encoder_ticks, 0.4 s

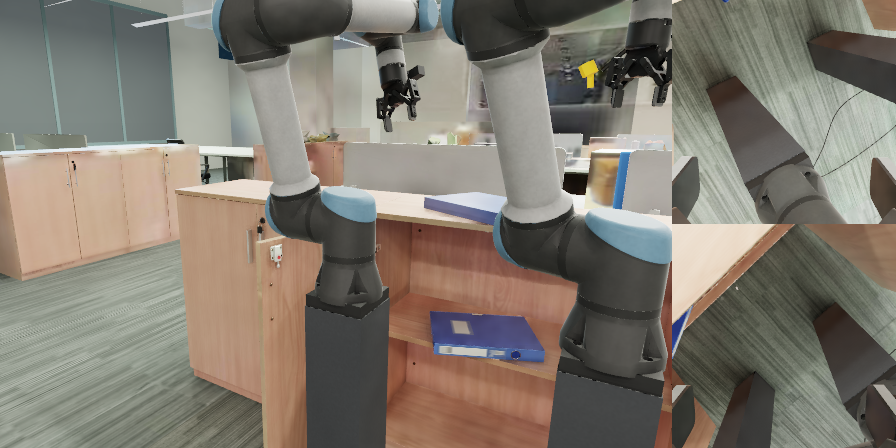R joints -205 -115 98 -72 -89 17, 325 -246 717, -2 3 -100, -67 -75 -1, 85. L joints -186 -107 100 -72 -107 18, 322 279 677, -21 -28 -94, -34 -88 34, 85. Camera -803 -215 678, 83 51 -22, 53 -85 0
-282,745,3167,1225,1037,2243,85,-70,831,3181,1234,828,2255,85

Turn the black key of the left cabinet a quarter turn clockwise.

-282,745,3167,1225,1037,2243,85,206,950,3214,1254,593,2279,85
